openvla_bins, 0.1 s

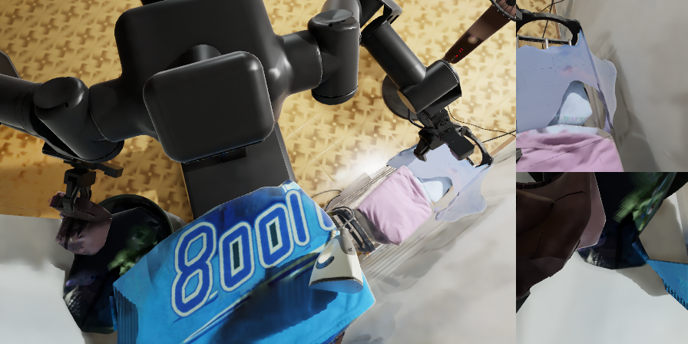R -588 111 1012, -23 96 17, -8 15 -99, 64. L 576 -68 983, 54 45 71, -79 56 25, 106. Camera 938, 0 -20 -98

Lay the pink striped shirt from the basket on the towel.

128 128 125 128 129 129 59 128 128 128 128 128 128 254
